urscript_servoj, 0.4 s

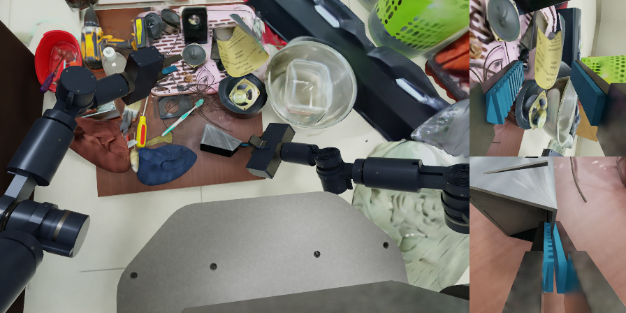R joints 136 -85 -24 52 5 -7 -111, 420 -27 29, 33 59 -74, 83 -56 -7, 2. L joints -120 -93 112 -45 -75 35 -7, 635 154 170, 53 -72 -44, 21 -40 89, 39. Camera 179 112 974, 21 -12 -97, -10 -99 10
servoj([2.3736, -1.4852, -0.4162, 0.9144, 0.0810, -0.1189, -1.9293]) # right
rq_move(249) # right
servoj([-2.1008, -1.6281, 1.9543, -0.7781, -1.3058, 0.6030, -0.1150]) # left
rq_move(147) # left

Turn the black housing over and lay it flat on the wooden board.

servoj([2.3686, -1.4878, -0.4182, 0.9037, 0.0811, -0.1123, -1.9308]) # right
rq_move(255) # right
rq_move(181) # left
